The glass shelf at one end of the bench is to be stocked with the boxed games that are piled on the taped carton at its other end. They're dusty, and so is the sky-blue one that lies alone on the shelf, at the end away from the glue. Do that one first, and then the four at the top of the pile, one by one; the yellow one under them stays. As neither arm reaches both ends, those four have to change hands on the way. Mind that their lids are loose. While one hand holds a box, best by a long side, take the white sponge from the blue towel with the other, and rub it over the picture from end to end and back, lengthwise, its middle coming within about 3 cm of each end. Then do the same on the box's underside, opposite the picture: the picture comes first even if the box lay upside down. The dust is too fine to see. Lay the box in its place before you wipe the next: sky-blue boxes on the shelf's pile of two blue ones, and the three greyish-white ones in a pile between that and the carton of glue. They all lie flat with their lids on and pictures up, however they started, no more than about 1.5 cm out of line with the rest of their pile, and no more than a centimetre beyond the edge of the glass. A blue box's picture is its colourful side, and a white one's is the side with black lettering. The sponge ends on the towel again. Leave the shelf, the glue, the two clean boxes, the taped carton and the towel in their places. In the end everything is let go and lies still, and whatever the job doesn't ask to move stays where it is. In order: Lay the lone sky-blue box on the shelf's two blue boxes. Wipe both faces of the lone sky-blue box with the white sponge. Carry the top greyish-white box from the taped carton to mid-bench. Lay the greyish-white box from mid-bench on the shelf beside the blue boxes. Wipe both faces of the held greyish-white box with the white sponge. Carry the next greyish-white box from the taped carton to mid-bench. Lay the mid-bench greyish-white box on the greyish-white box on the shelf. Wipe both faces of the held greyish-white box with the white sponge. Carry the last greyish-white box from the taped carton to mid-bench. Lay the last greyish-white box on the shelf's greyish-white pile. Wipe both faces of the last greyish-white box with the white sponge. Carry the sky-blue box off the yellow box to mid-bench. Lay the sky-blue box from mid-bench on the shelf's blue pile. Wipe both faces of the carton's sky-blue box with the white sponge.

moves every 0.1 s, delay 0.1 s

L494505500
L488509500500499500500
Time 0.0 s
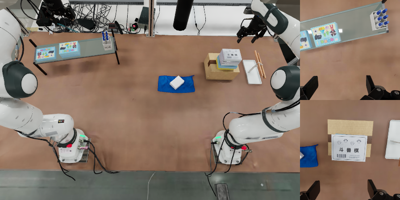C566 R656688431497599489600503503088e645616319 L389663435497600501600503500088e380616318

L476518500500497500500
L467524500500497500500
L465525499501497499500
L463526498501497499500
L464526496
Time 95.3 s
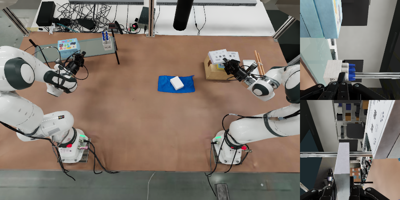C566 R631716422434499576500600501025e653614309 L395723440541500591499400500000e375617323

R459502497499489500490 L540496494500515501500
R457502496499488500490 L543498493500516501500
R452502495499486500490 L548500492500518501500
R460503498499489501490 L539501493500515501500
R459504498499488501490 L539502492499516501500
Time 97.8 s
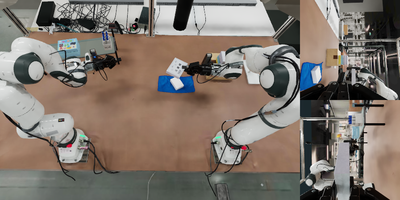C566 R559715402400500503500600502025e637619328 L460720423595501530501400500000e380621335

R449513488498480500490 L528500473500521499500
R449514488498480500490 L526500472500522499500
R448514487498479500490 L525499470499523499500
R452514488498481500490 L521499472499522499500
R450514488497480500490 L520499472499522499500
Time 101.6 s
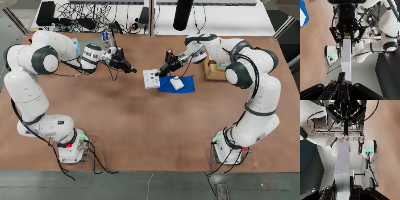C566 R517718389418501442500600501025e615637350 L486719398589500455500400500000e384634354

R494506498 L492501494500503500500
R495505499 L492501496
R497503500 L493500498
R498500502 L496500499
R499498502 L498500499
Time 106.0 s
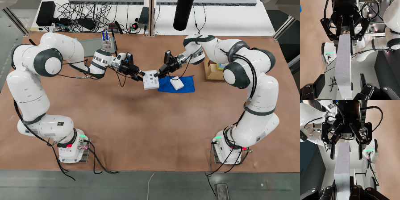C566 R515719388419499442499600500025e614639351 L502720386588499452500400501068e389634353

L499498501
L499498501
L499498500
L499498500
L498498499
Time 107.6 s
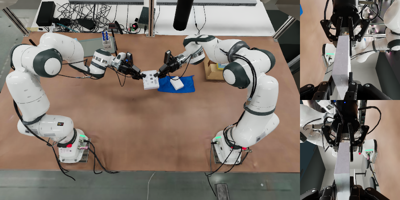C566 R515720388419500442500600500025e614639351 L501720387589501454501400500026e390633352

L500500499500501500475
L500500499500501500475
L500500499500501500475
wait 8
R500500500500500500540
R500500500500500500540
R500500500500500500540
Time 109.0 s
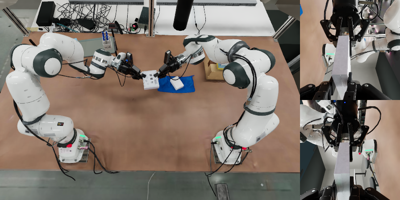C566 R515720388419500442500600500029e614639351 L502720387589500454501400500025e390633352

R500500500500500500540
R500500501500500500540 L498500501
R500500501499500500529 L497500502
R500500501499500500516 L497500502
L498499501
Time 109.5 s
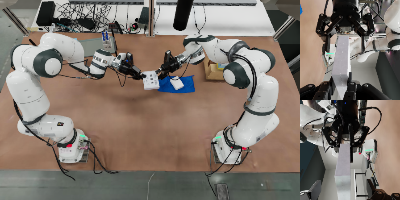C566 R515719388419500442500600500086e614639350 L502720386588501453501400500025e390633352

L498499501
hold
hold
hold
hold
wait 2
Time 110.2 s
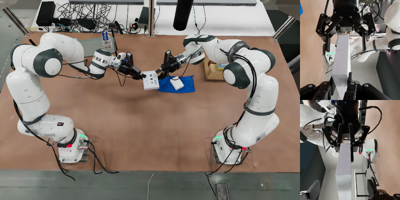C566 R515719388419499442500600500088e614639350 L502720387588501453501400499025e390633352

hold
hold
R506501505
R511501509
R523502517501500499500
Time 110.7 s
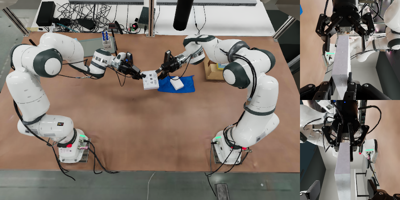C566 R516719388419499442500600499088e614639351 L501720387588501453501400500025e390633352

R533503524502500498500
R534504522502499497500
R538508521505498492500
R540512519507498487500
R531511513507497488500
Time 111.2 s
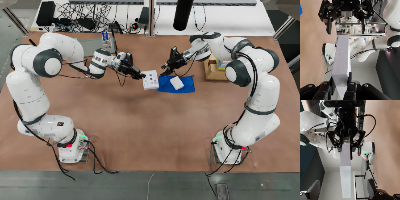C566 R526719397417502444502600500088e617639352 L501720387588501453500400500025e390633352

R529510510510499484500
R528512508513500480500
R530513507515500476500 L501500499499497500490
R531511506516501475500 L500500499500495500490
R532511504517501474500 L500500498500488500490
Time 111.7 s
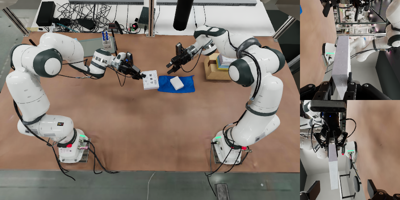C566 R536724404420524446522597511088e620635349 L501720387588500453500400500025e390633352

R533512502517502474500 L500500497500481500490
R533513501517502474500 L499499495501475500490
R534514501516502475500 L497500491502473502490
R534515501516501475500 L494500490503472503490
R533516502516501475500 L492500490504472504490
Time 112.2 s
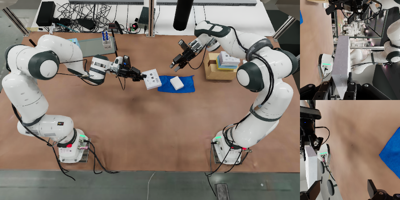C566 R546729408431557455551582526088e622627339 L503719386596496471497400504025e389629346

R532518503516501475500 L490500491504472504490
R530519503516501476500 L489500492504473504490
R528521502517501476500 L489501494503478504490
R527523502517501476500 L490502495503483504490
R525525501517501476500 L492502498503488504490
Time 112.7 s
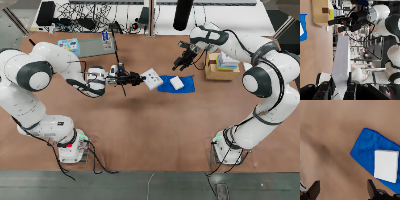C566 R556738411455584471576554537088e623623332 L502719383600497501497400504025e390621333

R523527501516501476500 L494502501504492504490
R520529500516500477500 L495502502504494503490
R517529500515500478500 L496501503504495503490
R513522500513499484500 L496501503503495503490
R510520501511499487500 L496501503503495503490
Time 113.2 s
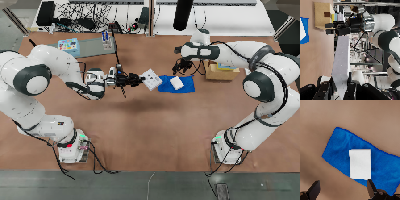C566 R561749412480597486588524541088e620622328 L501719382600498503498400503025e390620329

R509518503510498489500 L497501503503495503490
R509517504509498489500 L497501503503495503490
R506516504508498490500 L497501503503495502490
R505513504507498491500 L497501503503495502490
R504510504506498493500 L497501503503495502490
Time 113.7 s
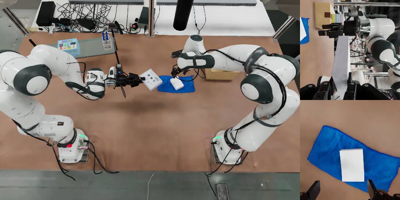C566 R563755411491599493590512541088e618623328 L501719382600498503498400503025e390620329

R504509505506498494500 L497501503503495502490
R504509505506497494500 L497501503503495502490
R504509505506497494500 L497501501503496503490
R504508504505497494500 L497500499502497502490
R503505504505497496500 L498498499
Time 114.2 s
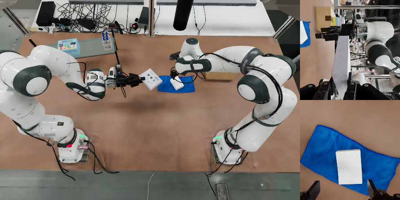C566 R563758411497600496591505541088e615624328 L501719383600499507499400501025e391620328

R503502504504497497500 L498498500
R503500505504497498500 L498500502
R503499505504497498500 L498500502
R503499504504497498500 L499500502
R503499504504497498500 L499500502
R503499504503497498500 L499500502
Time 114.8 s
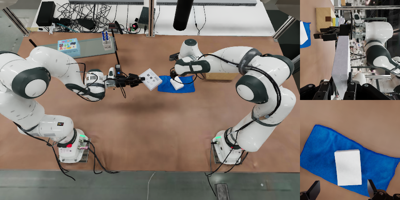C566 R563759412498600497591503540088e614624328 L500719382600500508500400500025e391619326

R503499504503497498500 L499500502
R503499503503497498500 L499500502
R503499503503497498500
R502499503503496498500
R502499503503496498500
R502499503503496498500
